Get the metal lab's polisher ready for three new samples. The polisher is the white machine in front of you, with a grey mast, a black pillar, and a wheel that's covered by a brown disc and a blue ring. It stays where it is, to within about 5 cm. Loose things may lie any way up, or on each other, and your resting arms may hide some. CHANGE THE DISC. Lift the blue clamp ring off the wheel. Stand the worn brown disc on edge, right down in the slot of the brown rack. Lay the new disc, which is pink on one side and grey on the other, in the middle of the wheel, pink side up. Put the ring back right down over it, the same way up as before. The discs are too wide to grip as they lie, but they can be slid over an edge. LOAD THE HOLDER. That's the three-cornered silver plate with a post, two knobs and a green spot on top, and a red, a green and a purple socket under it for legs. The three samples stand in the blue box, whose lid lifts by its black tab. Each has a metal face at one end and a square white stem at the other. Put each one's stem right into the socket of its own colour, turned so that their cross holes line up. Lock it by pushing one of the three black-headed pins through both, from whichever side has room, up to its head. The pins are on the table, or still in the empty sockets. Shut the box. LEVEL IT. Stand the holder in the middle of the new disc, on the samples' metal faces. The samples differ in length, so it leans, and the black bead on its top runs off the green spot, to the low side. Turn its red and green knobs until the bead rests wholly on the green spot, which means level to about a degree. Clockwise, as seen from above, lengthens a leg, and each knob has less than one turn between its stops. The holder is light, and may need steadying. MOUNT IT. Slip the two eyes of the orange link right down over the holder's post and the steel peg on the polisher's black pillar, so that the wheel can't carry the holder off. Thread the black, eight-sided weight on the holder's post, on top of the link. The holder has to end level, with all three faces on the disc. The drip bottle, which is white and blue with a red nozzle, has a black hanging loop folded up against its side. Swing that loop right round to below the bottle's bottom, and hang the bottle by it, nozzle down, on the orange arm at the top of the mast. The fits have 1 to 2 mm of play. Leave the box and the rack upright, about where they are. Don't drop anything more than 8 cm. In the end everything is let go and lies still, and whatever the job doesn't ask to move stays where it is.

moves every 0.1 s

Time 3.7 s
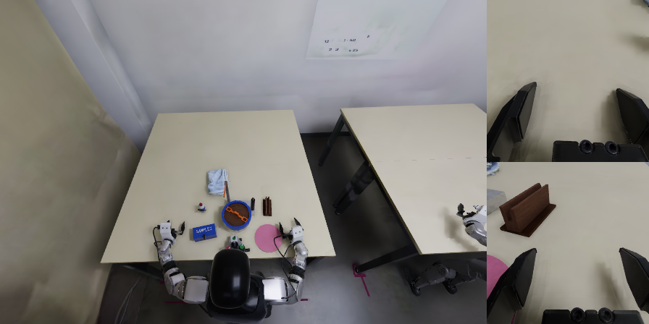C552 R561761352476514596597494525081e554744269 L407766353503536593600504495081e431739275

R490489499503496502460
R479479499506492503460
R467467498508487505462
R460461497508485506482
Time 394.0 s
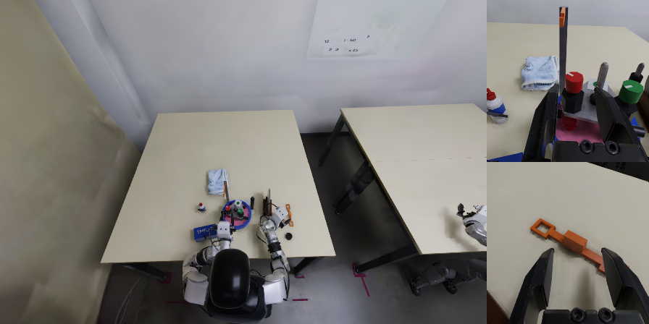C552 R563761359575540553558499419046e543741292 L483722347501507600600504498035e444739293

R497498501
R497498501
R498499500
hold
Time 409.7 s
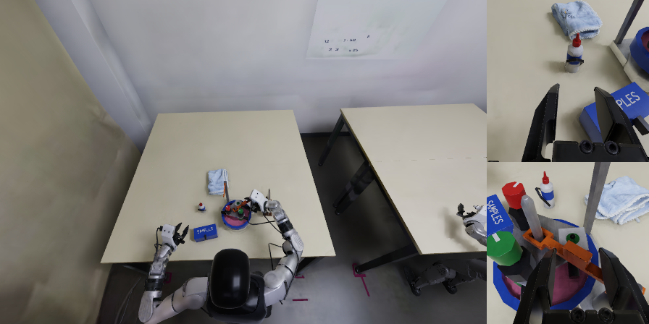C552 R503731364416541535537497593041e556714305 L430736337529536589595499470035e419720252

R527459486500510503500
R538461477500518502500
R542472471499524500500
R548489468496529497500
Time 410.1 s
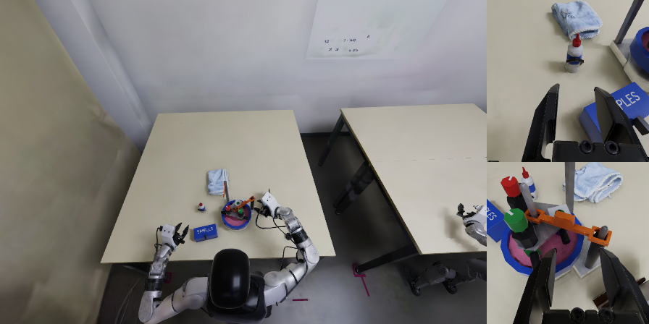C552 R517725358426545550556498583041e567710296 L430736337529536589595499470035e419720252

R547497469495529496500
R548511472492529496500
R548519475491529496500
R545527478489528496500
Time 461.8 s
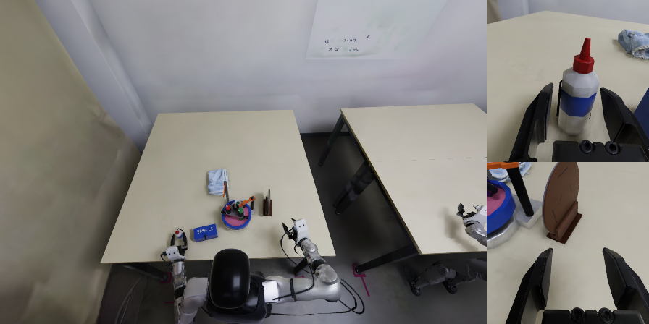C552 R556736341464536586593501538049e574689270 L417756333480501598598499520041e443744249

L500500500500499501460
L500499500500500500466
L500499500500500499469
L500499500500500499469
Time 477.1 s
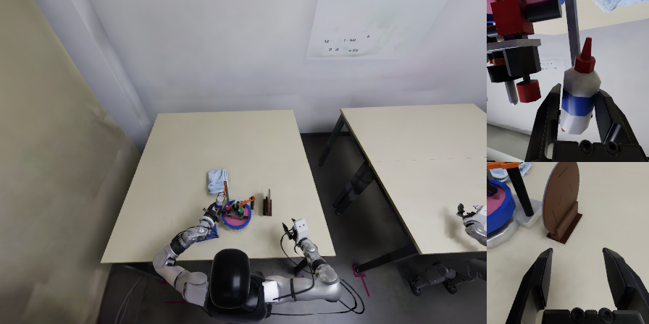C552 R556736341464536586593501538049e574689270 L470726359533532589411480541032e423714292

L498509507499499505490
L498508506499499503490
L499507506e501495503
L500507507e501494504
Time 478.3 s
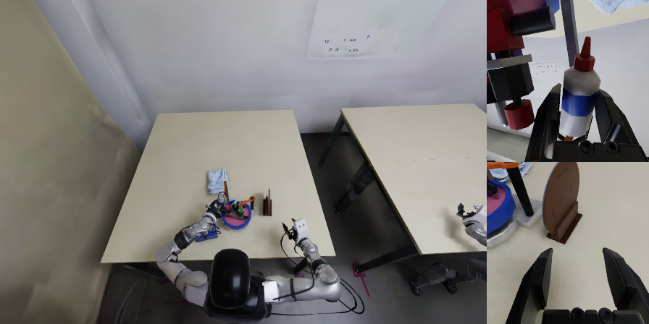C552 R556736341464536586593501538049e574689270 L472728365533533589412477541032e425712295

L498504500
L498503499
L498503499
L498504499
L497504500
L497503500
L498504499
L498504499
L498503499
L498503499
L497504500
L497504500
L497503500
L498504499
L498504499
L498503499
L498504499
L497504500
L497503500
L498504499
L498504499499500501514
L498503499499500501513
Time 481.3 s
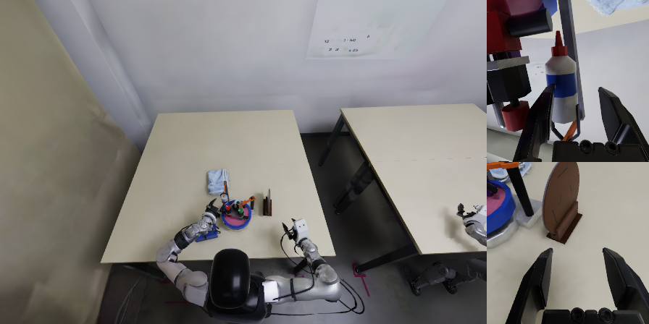C552 R556736341464536586593501538049e574689270 L471728365532533589411478540043e424712295

L497501493
L497500490
L494497484
L494495481e489487486
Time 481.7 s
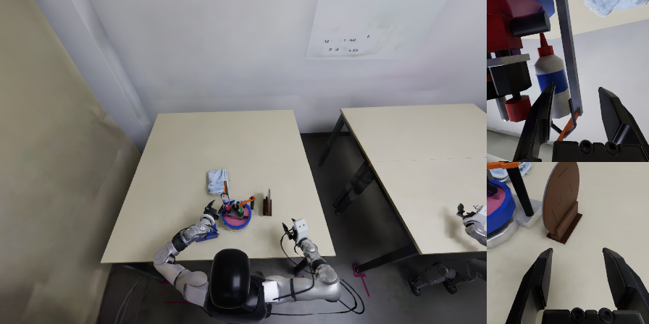C552 R556736341464536586593501538049e574689270 L469727362531533589411477540043e423710293

L496496484e492487489
L499499486
L500500487
L497499488
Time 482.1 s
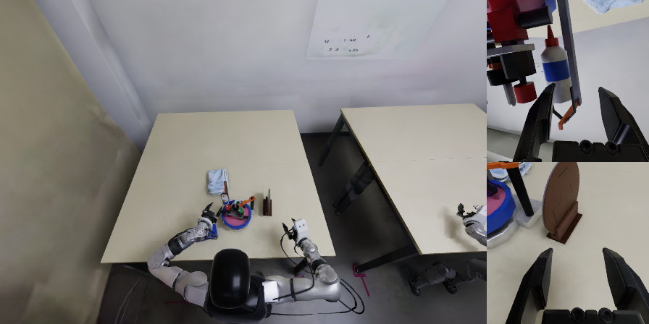C552 R556736341464536586593501538049e574689270 L468725357532533589411477540043e420706289

L497500489
L498500490
L498500490
L498500490
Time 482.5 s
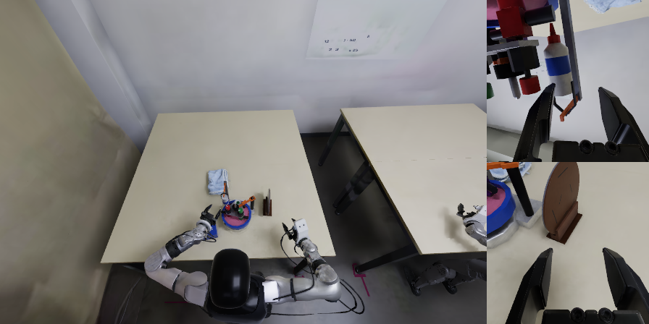C552 R556736341464536586593501538049e574689270 L467724354532533589411477540043e419705287

L497500491
L498501494
L499503497
L499504498
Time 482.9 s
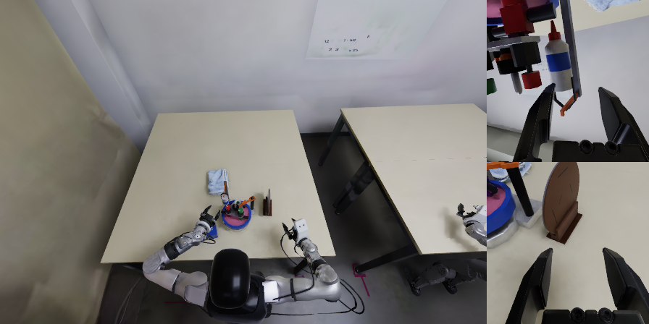C552 R556736341464536586593501538049e574689270 L467723353532532589411477540043e418703285

L499504498
L499504498
L499504499
L498504499
L498504499
L499504499
L499504499
L499504498
L499504498
L499504499
L498504499
L498504499
L499504499
L499504499
L499504499
L499504498
L499504498
L498504499
L498503499
L499503499
L499503499
L499503499
L494507499492498499460
L489512499485496497460
L487516499478495493470
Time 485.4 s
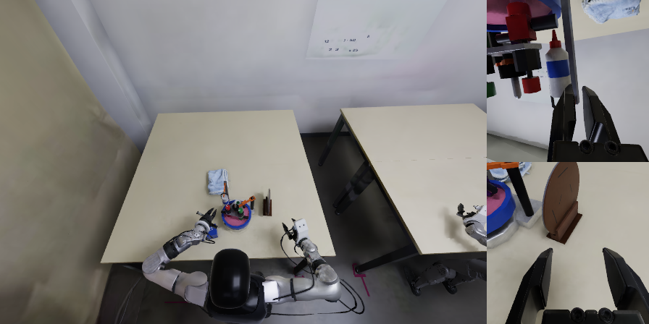C552 R556736341464536586593501538049e574689270 L465726352531541586410483541005e418702285

L486518499475495490490
L487520499472494485500
L488521498470493481500
L492520498471492476500
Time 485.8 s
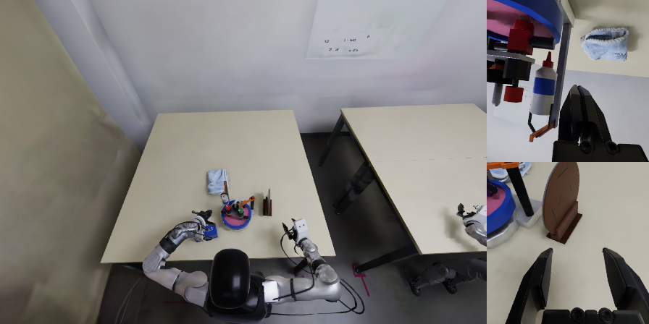C552 R556736341464536586593501538049e574689270 L461731352533558575407507536000e419701286

L495520499472492473500
L499516502474491470500
L500514504476490469500
L502511506478490468500
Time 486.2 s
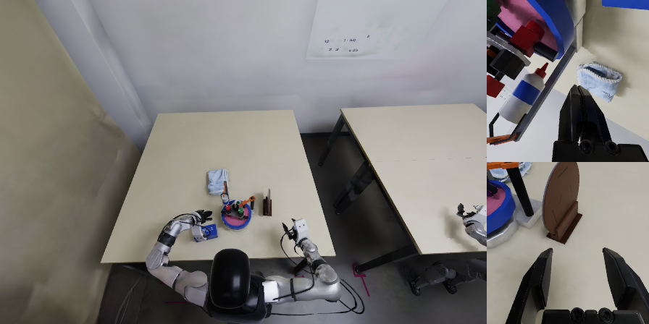C552 R556736341464536586593501538049e574689270 L460737353548565559415550515000e421705290

L503510508479489467500
L506510509479490467500
L509509510480490467500
L511507508483493472500
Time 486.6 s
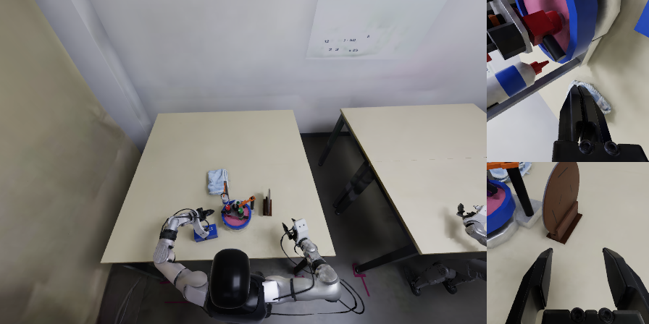C552 R556736341464536586593501538049e574689270 L463742357564558551439578489000e424709295

L511503508486494475500
L510500505490497482500
L508499503493498486500
L505498501496499492500
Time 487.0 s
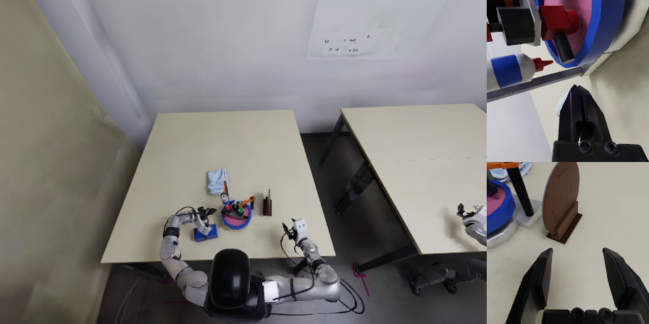C552 R556736341464536586593501538049e574689270 L465744358572551548455586477000e428713299

L505497501498500494500
L505497500499501495500
L507497500498501494500
L505497500499501496500
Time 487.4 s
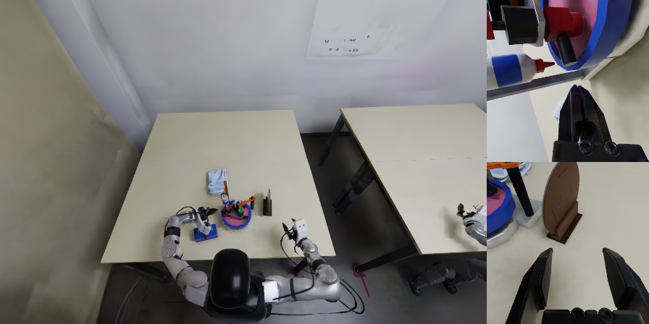C552 R556736341464536586593501538049e574689270 L466744359574548547459588475000e429713300

L504496500
L503496500
L503496500
L503496500
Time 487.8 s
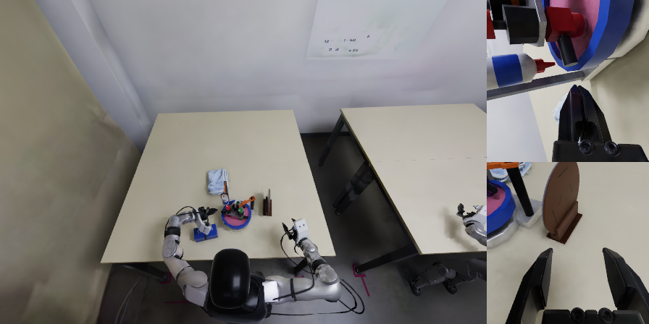C552 R556736341464536586593501538049e574689270 L467744359574547547460588474000e429713300

L503496500
L503497500
L503497499
L503497499
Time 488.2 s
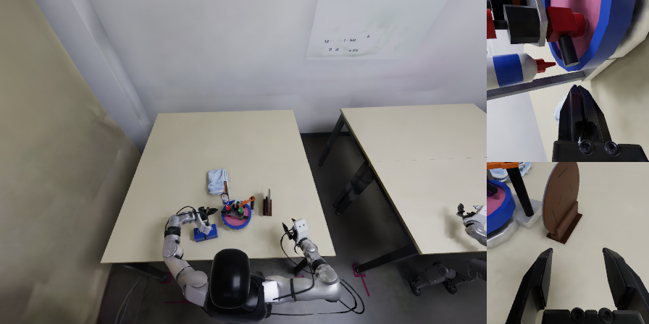C552 R556736341464536586593501538049e574689270 L467744359575547547461588474000e429713300

L503497499
L502497500
L502497500
L501497500
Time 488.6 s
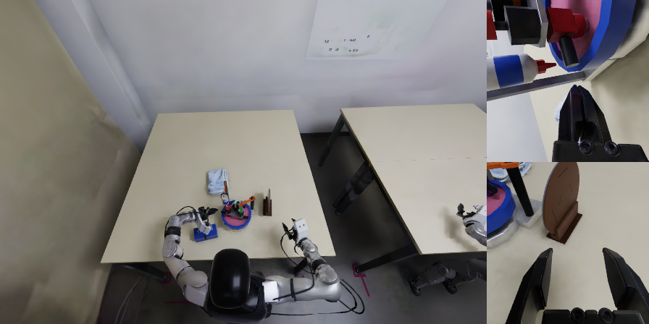C552 R556736341464536586593501538049e574689270 L467744359575547547461588474000e429713300

L502497499
L502497499
L502497500
L502497500
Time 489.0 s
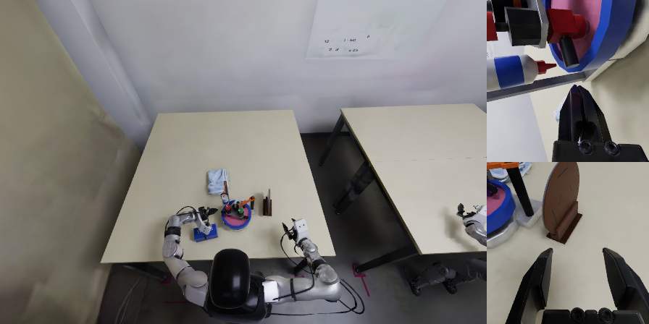C552 R556736341464536586593501538049e574689270 L467744359575547547461588474000e429713300

L501497500
L502497499
L502497499
L502497499
L502497500
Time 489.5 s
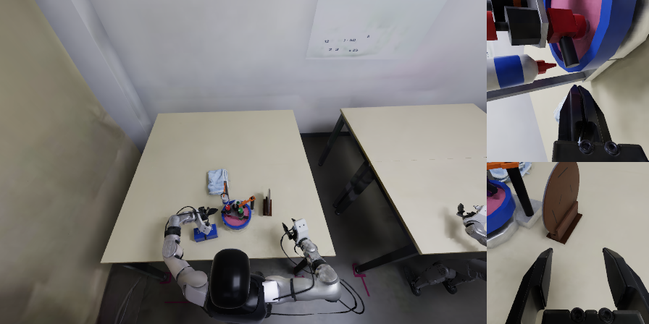C552 R556736341464536586593501538049e574689270 L467744359575547547461588474000e429714300

L502497500
L502497500
L502497500
L504497498
L507498497
L510497495
L510497496
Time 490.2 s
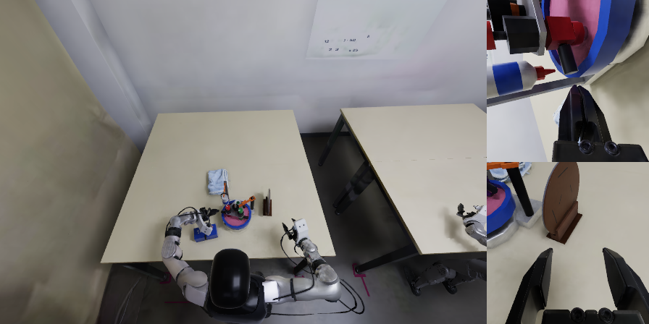C552 R556736341464536586593501538049e574689270 L469744358575548546460588474000e428714299

L507496497
L506496498
L505496498
L505497498
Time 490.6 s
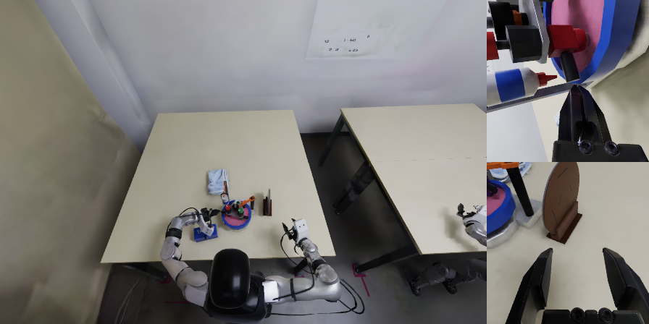C552 R556736341464536586593501538049e574689270 L471744357575547546460588475000e428714298

L505497499
L505497499
L505497499
L505497498
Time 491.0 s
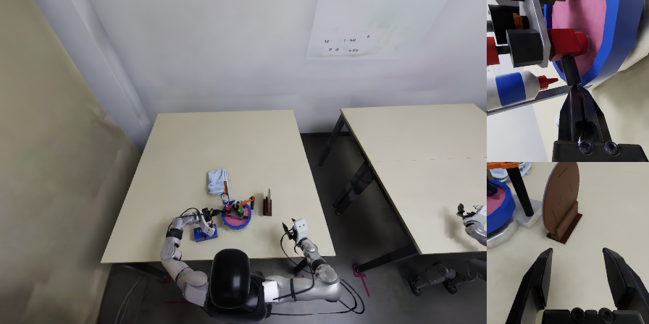C552 R556736341464536586593501538049e574689270 L472744357575547547460588475000e427715298

L505497498
L505497498
L504496498
L503496498
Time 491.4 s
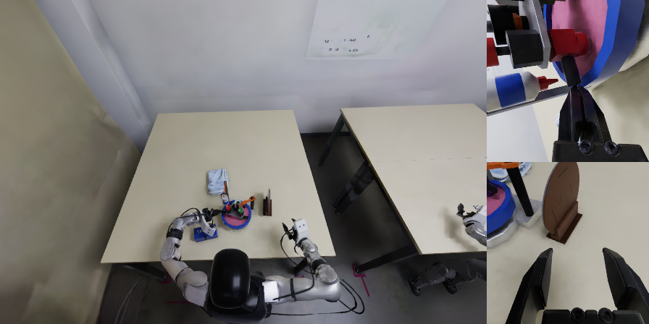C552 R556736341464536586593501538049e574689270 L472744357574548547460588474000e427715298

L504496498
L503496498
L503496498
L503496498
L503496498
L503496498
L503497498
L503497498
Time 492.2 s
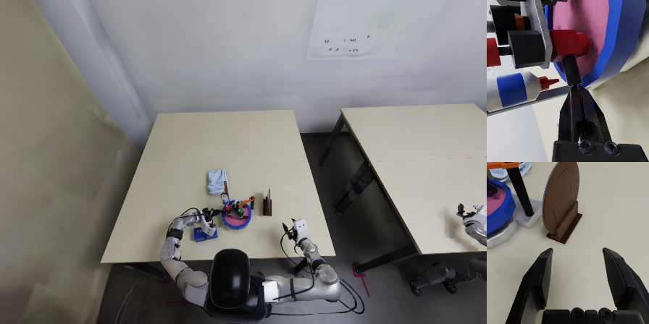C552 R556736341464536586593501538049e574689270 L472744357574547547460588474000e427715298

L503498498
L502498499
L502498499
L502498499
L502498499
L502498499
L502498499
L502498499
L502498499
L502498499
L502498499
L502498499
L502498499
L502498499
L502499499
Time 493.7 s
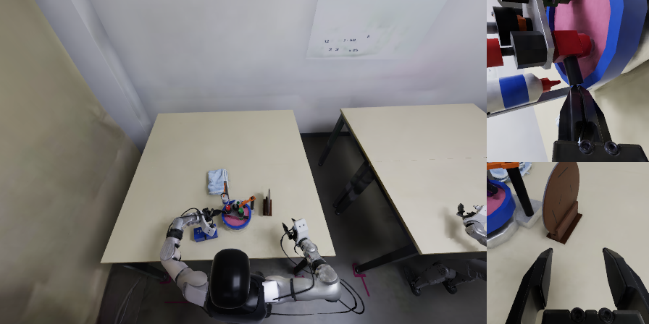C552 R556736341464536586593501538049e574689270 L472744357575547547461588475000e427715298

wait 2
L494498501500500499540
L487496502500500499540
L475489499500500500529
L466485497500500501510
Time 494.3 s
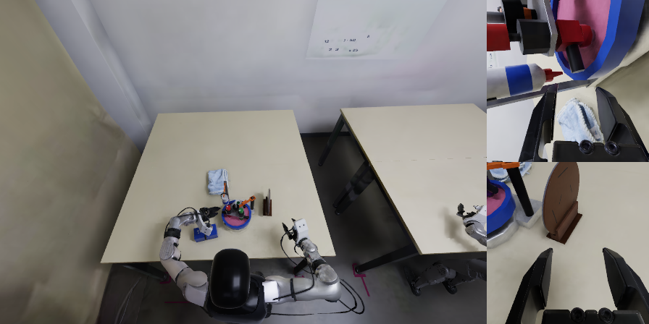C552 R556736341464536586593501538049e574689270 L468741357576546547462589475038e427713298

L472486496
L472483494
L466479491
L465476491
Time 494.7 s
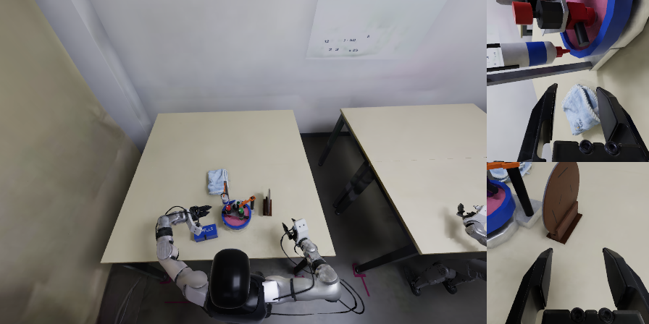C552 R556736341464536586593501538049e574689270 L459734355576545546462589476039e426709298

L469480490
L481491493
L490500495
L496505498
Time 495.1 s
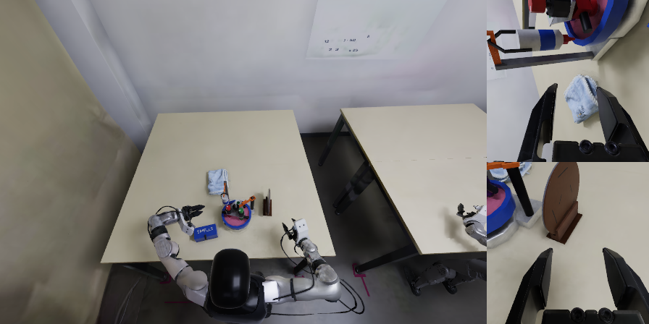C552 R556736341464536586593501538049e574689270 L452728353576544547463590476039e427704300

L498504499
L498504499
L498504499
L498504499
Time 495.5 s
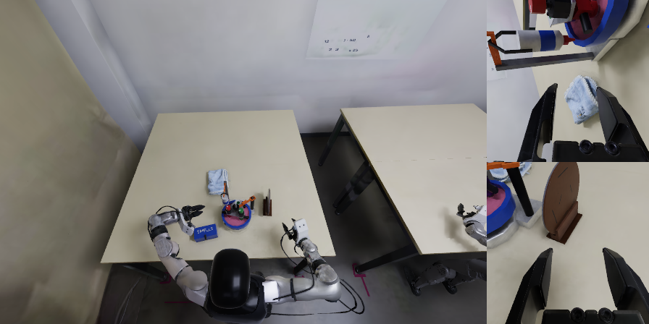C552 R556736341464536586593501538049e574689270 L452728353576544547463590476039e427704300

L498504499
L497504499
L498503499
L497503499
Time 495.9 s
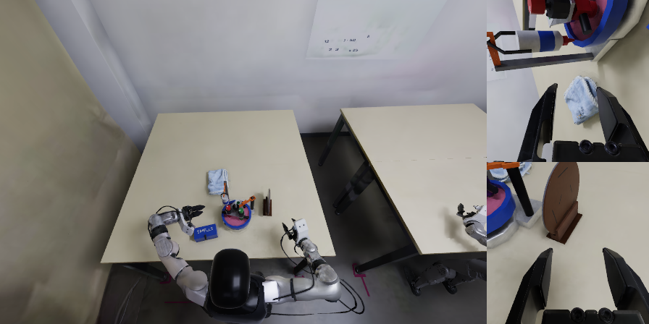C552 R556736341464536586593501538049e574689270 L452729353576545547463590476039e428704300

L497503500
L497502500
L497503499
L498504499e499504498
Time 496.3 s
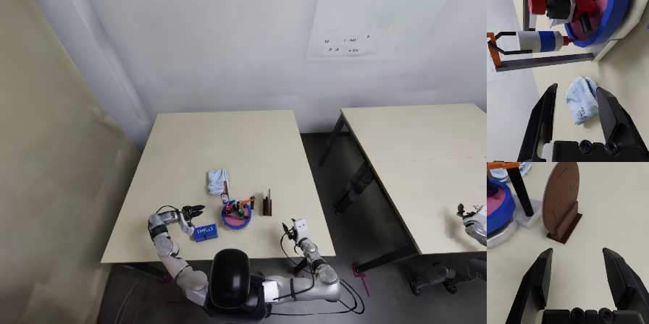C552 R556736341464536586593501538049e574689270 L452729353576545546462589476039e428703300

L497503499e498504498
L498501500
hold
L499503499
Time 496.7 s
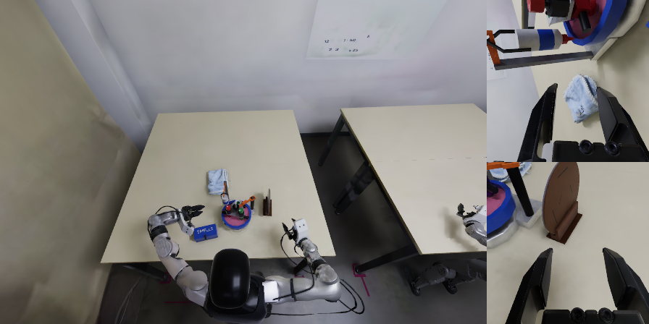C552 R556736341464536586593501538049e574689270 L451729353576545547462589476039e427704300

L499503499
L499503499
L499503499
L498503499
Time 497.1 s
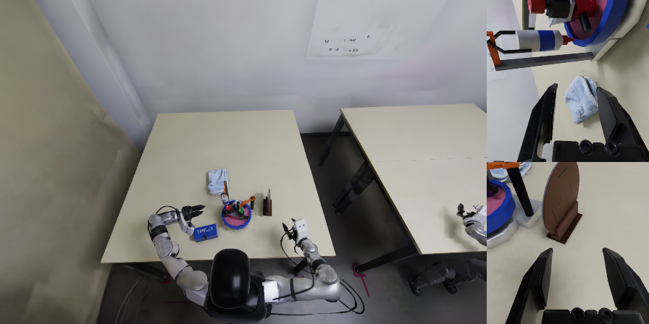C552 R556736341464536586593501538049e574689270 L452729353576545547463590476039e428704300

L498503499
L498503500
L497503499
L497503499
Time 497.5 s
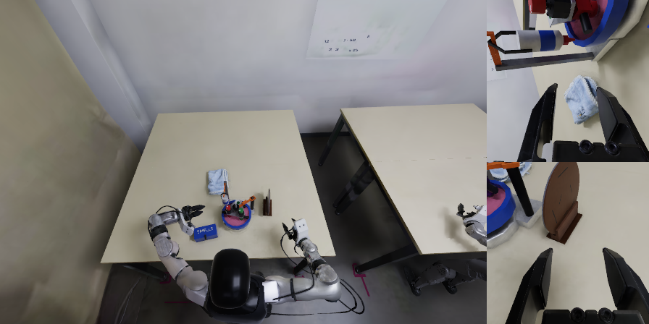C552 R556736341464536586593501538049e574689270 L452729353576544547463590476039e428703300

L498503499
L498503499
L498503500e499504499
L498503500
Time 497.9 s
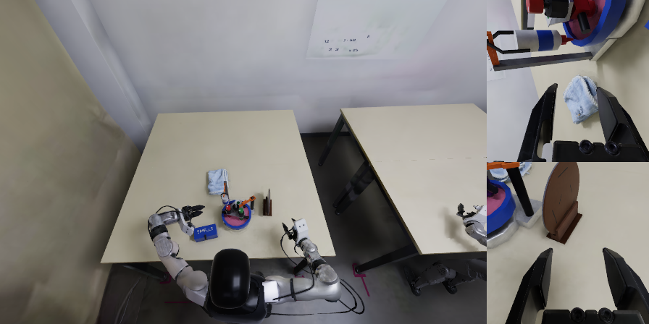C552 R556736341464536586593501538049e574689270 L452729353576545547462589475039e428703300

L498501500
L499502499
L499503499
L499502499
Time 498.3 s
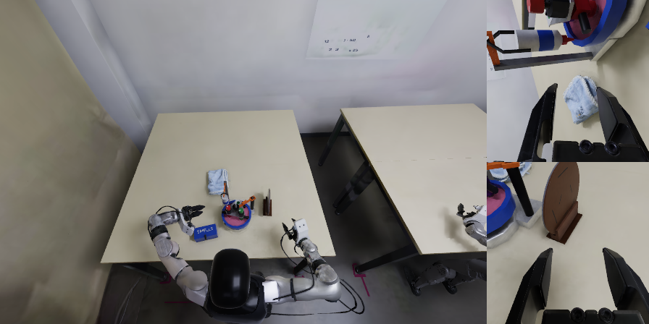C552 R556736341464536586593501538049e574689270 L452729353576545547463589475039e428704300

L498502499
L498502499
L498502499
L498502500
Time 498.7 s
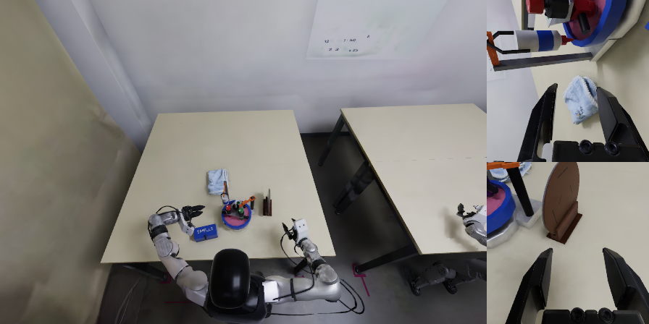C552 R556736341464536586593501538049e574689270 L452729353576545547463589475039e428704300

L498502500
L498502499
L498504499
L498503499
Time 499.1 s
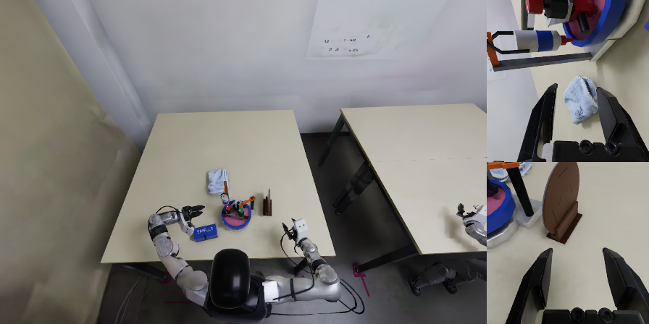C552 R556736341464536586593501538049e574689270 L452729353576545546462589475039e428703300

L498501500
L498501500
L498502500e499503498
L497503499e498504498
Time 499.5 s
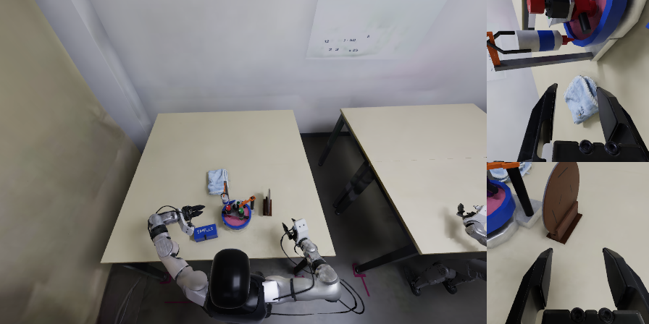C552 R556736341464536586593501538049e574689270 L452729353576545547462589476039e428703300

L498502500
hold
L499502499
L499502499
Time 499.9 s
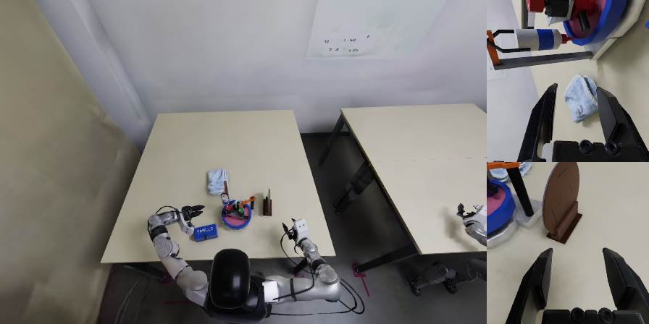C552 R556736341464536586593501538049e574689270 L451729353576545547462589475039e427704300

L499502499
L499502500
L498503499
L497504499
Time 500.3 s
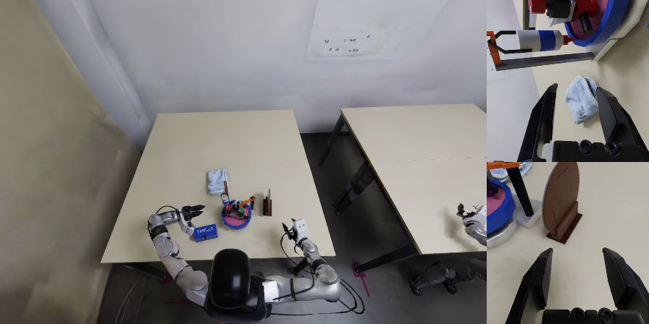C552 R556736341464536586593501538049e574689270 L452729353576544547463590476039e428703300

L498503499
L498503499
L498503499e499503498
L498502500
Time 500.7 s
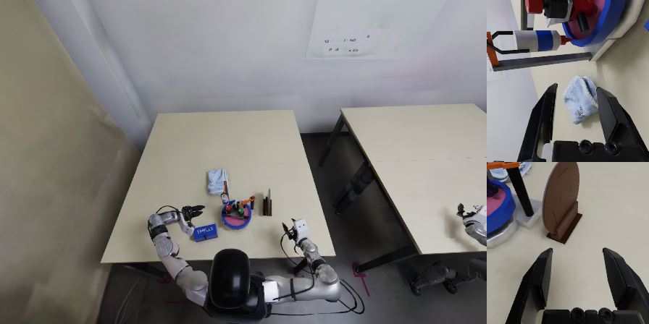C552 R556736341464536586593501538049e574689270 L452729353576545547462589475039e428703300

hold
L499502499
L499503499
L499503499
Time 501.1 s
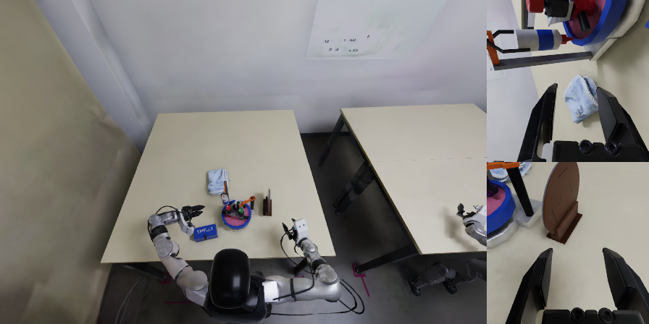C552 R556736341464536586593501538049e574689270 L451729353576545547462589475039e428704300

L499502499
hold
L499501500
L498502500
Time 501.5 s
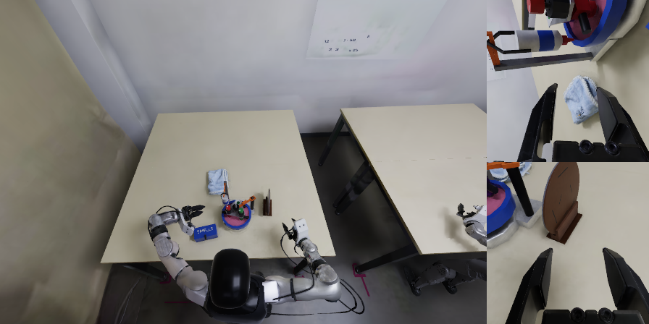C552 R556736341464536586593501538049e574689270 L452729353576545547463590476039e428703300

L498502499
L497504499
L498503499
L498502500
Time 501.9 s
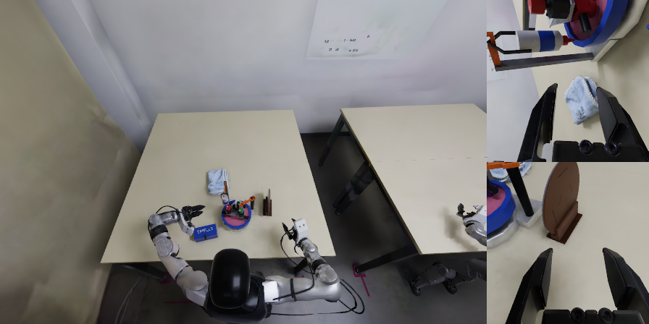C552 R556736341464536586593501538049e574689270 L452729353576544547463590476039e428703300

L497503500e499504498
L498502500e498504498
L499502499
L500501499
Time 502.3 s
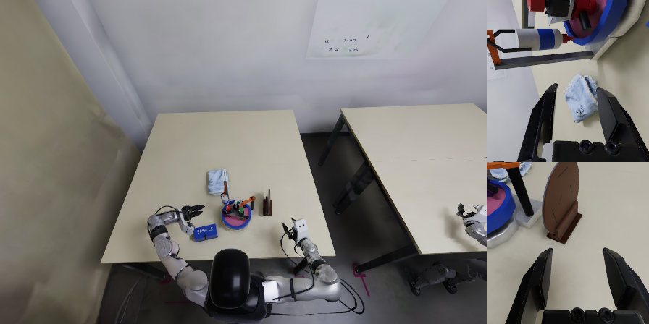C552 R556736341464536586593501538049e574689270 L451729353576545547462589476039e427704300

L499503499
L499503499
L499503499
L498504499
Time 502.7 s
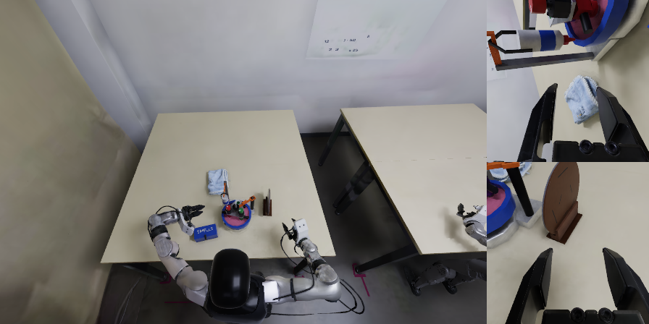C552 R556736341464536586593501538049e574689270 L452728353576544547463590476039e428704300

L498504499
L497504499
L498503499
L497503499
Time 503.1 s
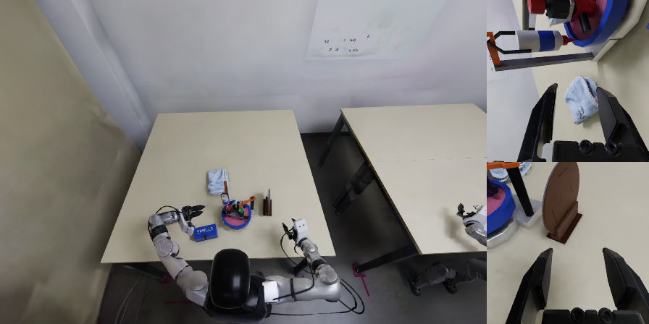C552 R556736341464536586593501538049e574689270 L452729353576545547463589475039e428703300

L498503499
L498502500
L498502500
L498502500
